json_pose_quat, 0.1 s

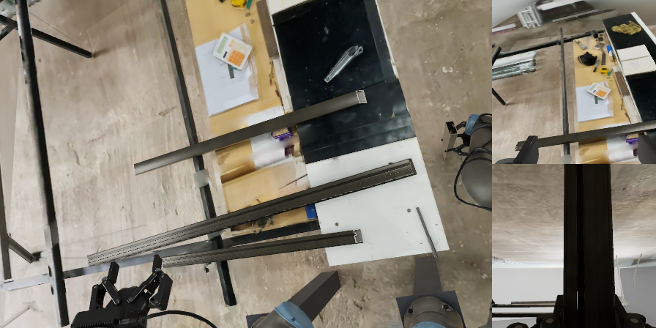R 521 -451 -437, 0 95 -32, -100 0 0, 41. L 357 209 654, 82 10 -56, -4 -97 -22, 88. Camera 370 -321 1269, 16 38 -91, -21 -89 -41
{"right": {"position": [0.521, -0.451, -0.437], "rotation": [0.411, -0.575, 0.576, 0.410], "gripper": 0.041}, "left": {"position": [0.357, 0.209, 0.654], "rotation": [0.091, -0.882, 0.070, -0.458], "gripper": 0.088}}

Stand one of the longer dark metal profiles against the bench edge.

{"right": {"position": [0.521, -0.450, -0.440], "rotation": [0.411, -0.575, 0.576, 0.411], "gripper": 0.001}, "left": {"position": [0.358, 0.209, 0.654]}}
